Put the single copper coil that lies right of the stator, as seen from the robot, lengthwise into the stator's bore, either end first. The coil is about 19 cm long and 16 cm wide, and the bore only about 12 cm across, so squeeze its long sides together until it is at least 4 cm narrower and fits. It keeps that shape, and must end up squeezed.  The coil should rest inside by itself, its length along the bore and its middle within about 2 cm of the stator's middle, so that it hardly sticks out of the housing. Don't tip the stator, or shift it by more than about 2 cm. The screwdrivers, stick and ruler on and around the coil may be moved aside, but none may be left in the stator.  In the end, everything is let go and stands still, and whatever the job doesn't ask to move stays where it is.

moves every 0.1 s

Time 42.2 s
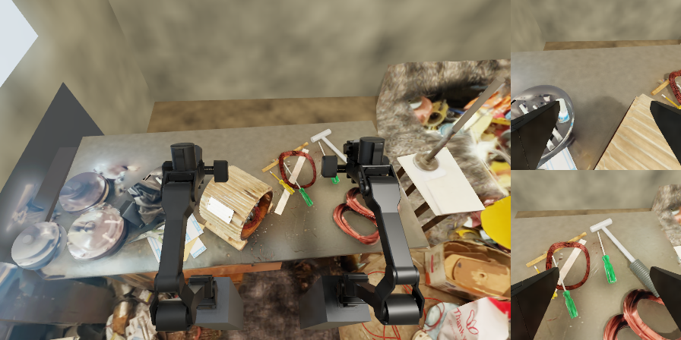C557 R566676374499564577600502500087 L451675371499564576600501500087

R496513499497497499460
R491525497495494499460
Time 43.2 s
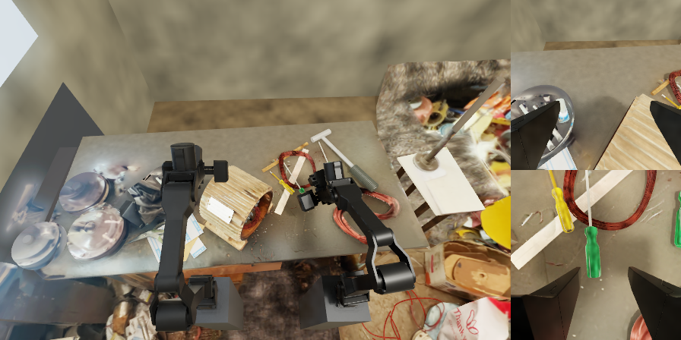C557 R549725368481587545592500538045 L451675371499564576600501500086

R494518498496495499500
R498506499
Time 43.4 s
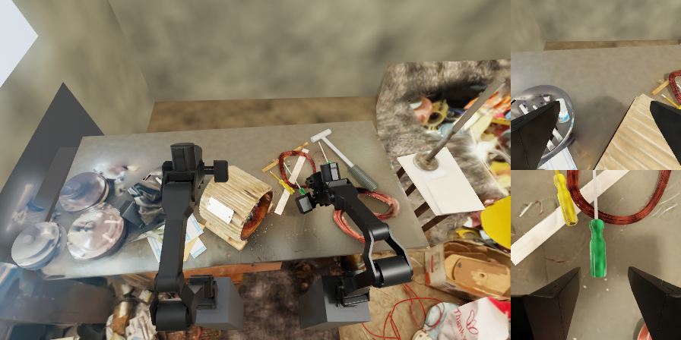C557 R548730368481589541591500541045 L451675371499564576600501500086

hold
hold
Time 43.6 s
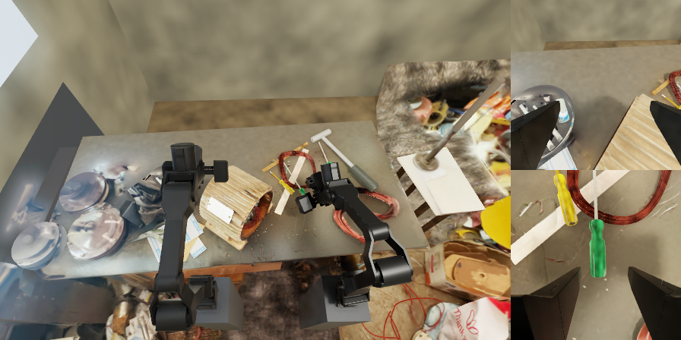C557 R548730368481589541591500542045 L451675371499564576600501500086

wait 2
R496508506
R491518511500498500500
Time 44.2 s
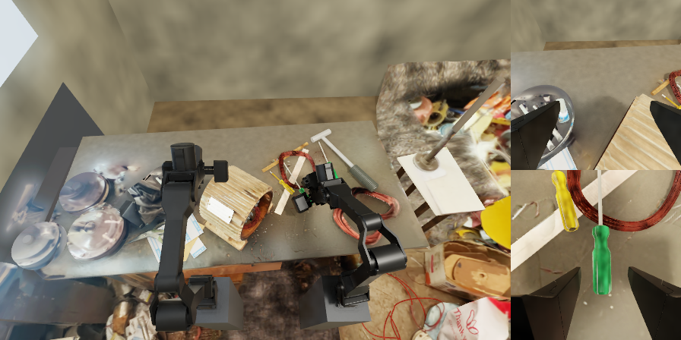C557 R545737372480589541590501544045 L451675371499564576600501500086

R492521512
R495518510
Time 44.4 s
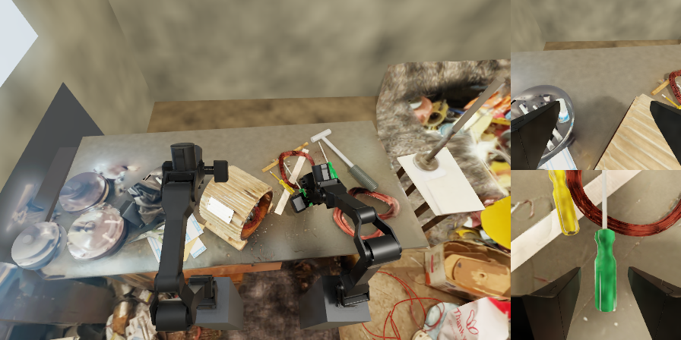C557 R543741374479589540590501545045 L451675371499564576600501500086

R498511506
R498508504
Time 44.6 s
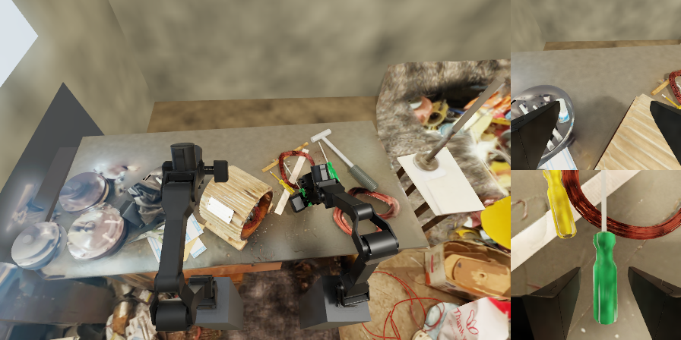C557 R543743375479589541590501544045 L451675371499564576600501500086

R499504501500500500460
R500501500500500499460
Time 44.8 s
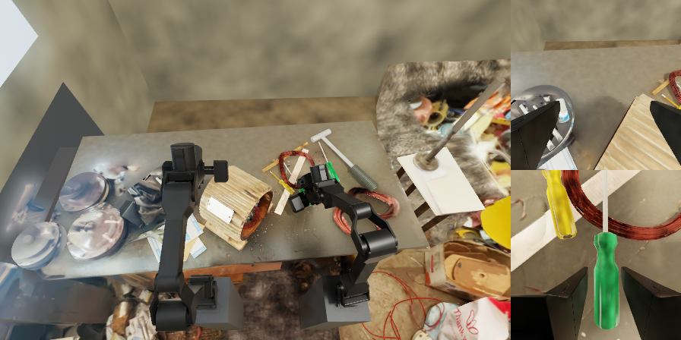C557 R543744375479589541590501545025 L451675371499564576600501500086

R501500500500500500469
R500499501500500500483
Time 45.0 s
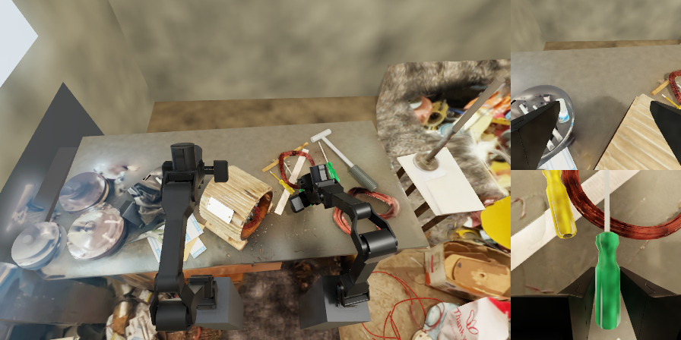C557 R543744375480589540590500544018 L451675371499564576600501500086

R500500500500500500483
R500500501500500500483
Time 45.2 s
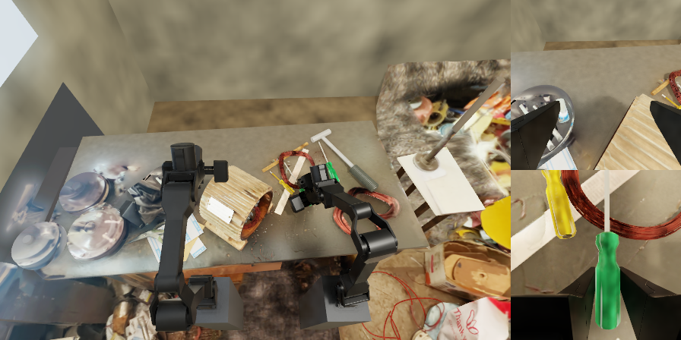C557 R543744375479589540590500544018 L451675371499564576600501500086

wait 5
R500487499
R500473499
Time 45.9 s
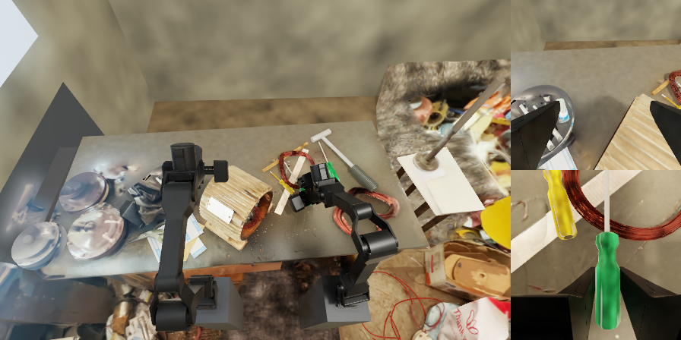C557 R543741375480589540590501544018 L451675371499564576600501500086

R493474482500496500490
R485482464500492500490
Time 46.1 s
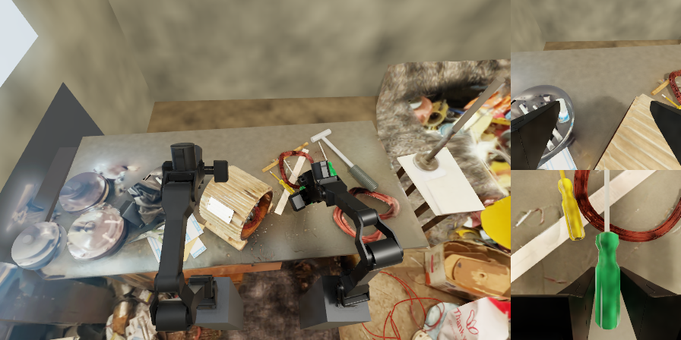C557 R541736371478589540588500547018 L451675371499564576600501500086

R481498454500490500490
R482509455500489500490
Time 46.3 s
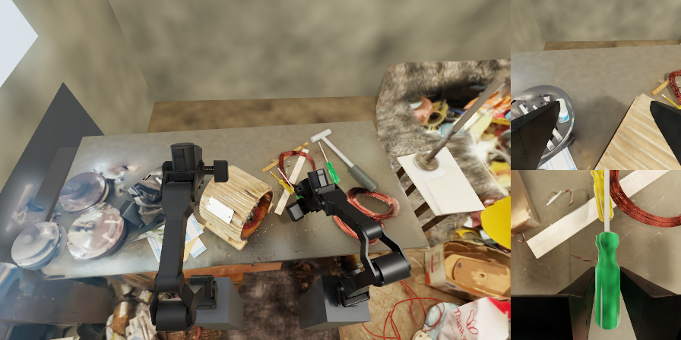C557 R537735362476589538585500553018 L451675371499564576600501500086

R489521474500493500490
R496526491
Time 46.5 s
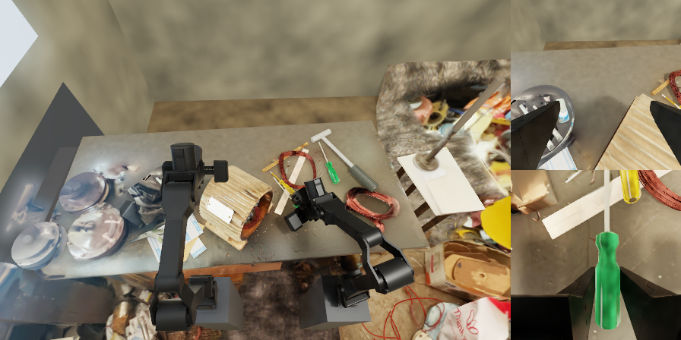C557 R536740357474589537582501557018 L451675371499564576600501500086

R500518500
R500510499
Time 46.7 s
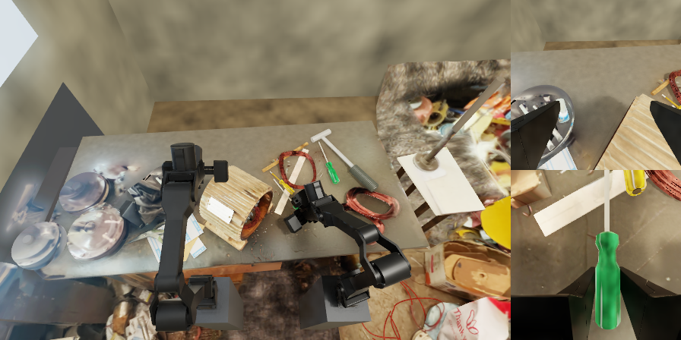C557 R536743357474589537582500557018 L451675371499564576600501500086

R500503499
hold
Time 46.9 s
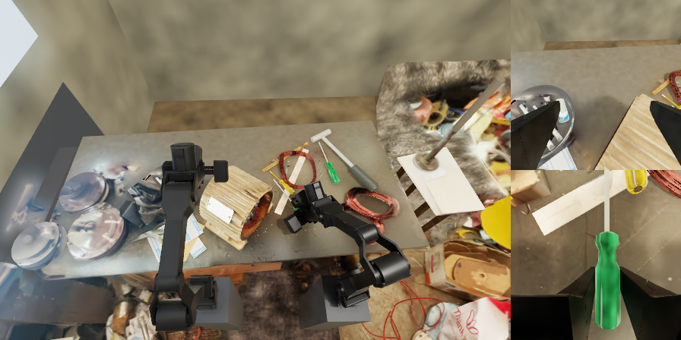C557 R536743357474589537582500557018 L451675371499564576600501500086

hold
hold
R500500500500500500522
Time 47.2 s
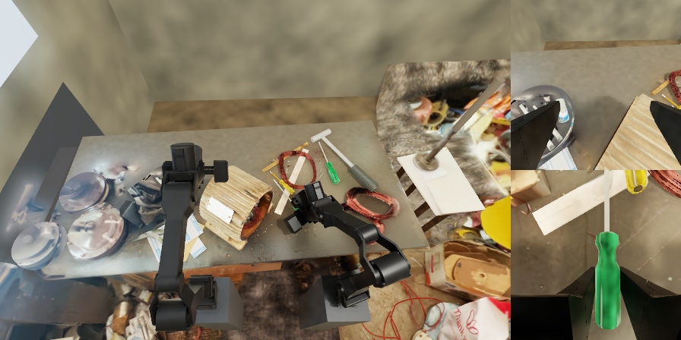C557 R536743357474589537582500557018 L451675371499564576600501500086

R500500500500500500522
R500500500500500500521
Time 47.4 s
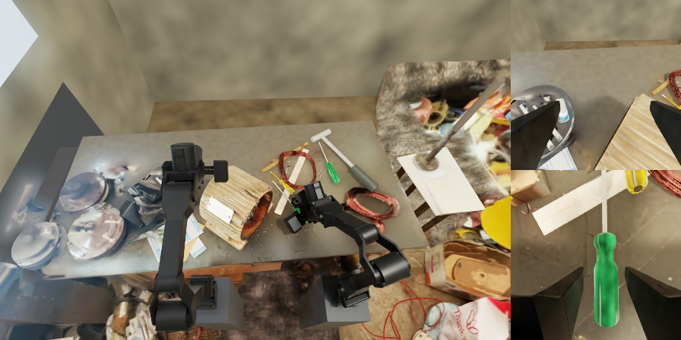C557 R536743357474589537582500557039 L451675371499564576600501500086

hold
R500489500
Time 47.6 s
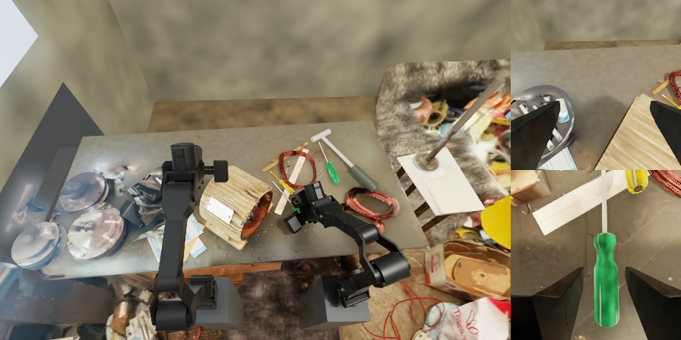C557 R536743357474589537582500557039 L451675371499564576600501500086

R500478500
R505468510501503501500
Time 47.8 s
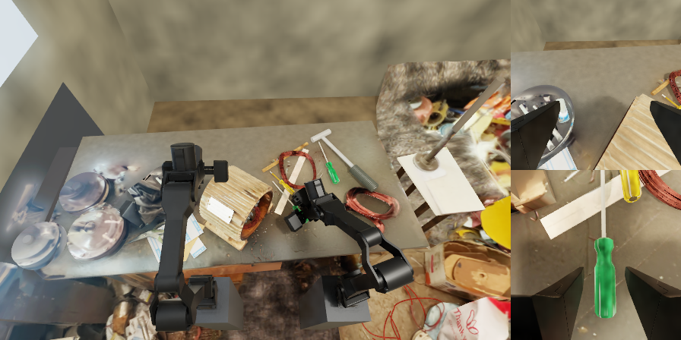C557 R536738358474589537583500557039 L451675371499564576600501500086

R510465520502506501500
R519478539505511503500
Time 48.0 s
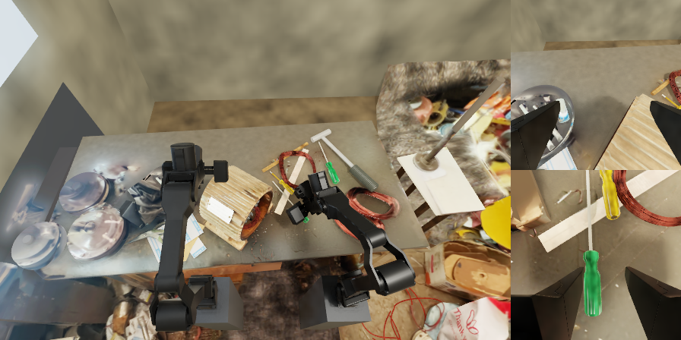C557 R537732361474588539584500554039 L451675371499564576600501500086

R526494552506514504500
R530502559507516504500
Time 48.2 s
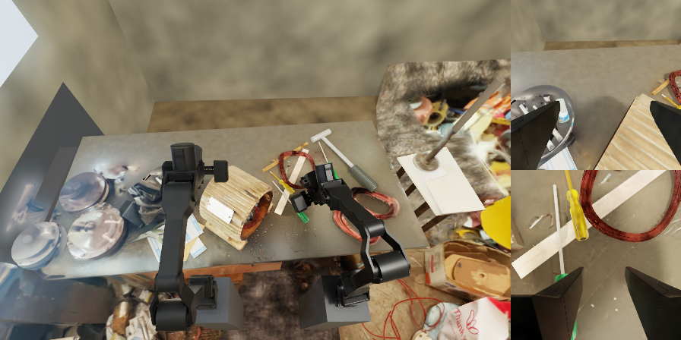C557 R544731374477585547590500543039 L451675371499564576600501500086

R529501560507516504500
R528502558507516504500
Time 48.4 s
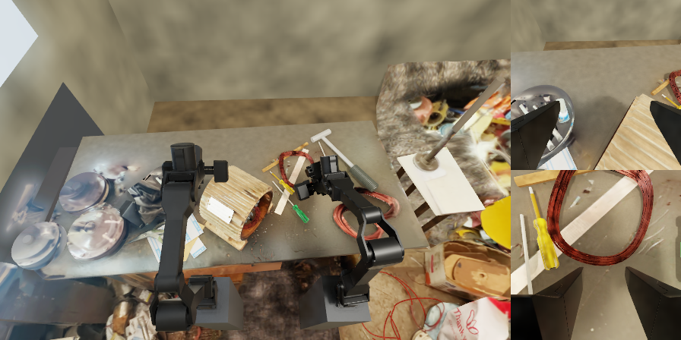C557 R549732386480582553594501533039 L451675371499564576600501500086

R529501557507516504500
R523501544505512503500
